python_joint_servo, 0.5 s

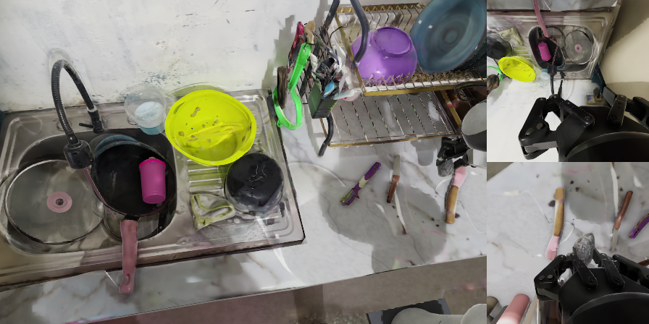R joints -22 6 -8 -148 1 155 -4, 393 -602 79, 1 0 -100, 45 89 0, 37. L joints 1 -64 9 -161 2 127 5, 350 434 400, 49 -3 -87, 1 100 -3, 87. Camera 127 58 794, 43 -14 -89, -17 -98 7
right.servo_j([-0.377, 0.102, -0.131, -2.581, 0.011, 2.700, -0.075])
right.gripper.move(0.037)
left.servo_j([0.024, -1.111, 0.149, -2.813, 0.037, 2.217, 0.093])
left.gripper.move(0.087)

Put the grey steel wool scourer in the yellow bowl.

right.servo_j([-0.227, -0.225, 0.055, -2.812, 0.078, 2.584, 0.191])
right.gripper.move(0.000)
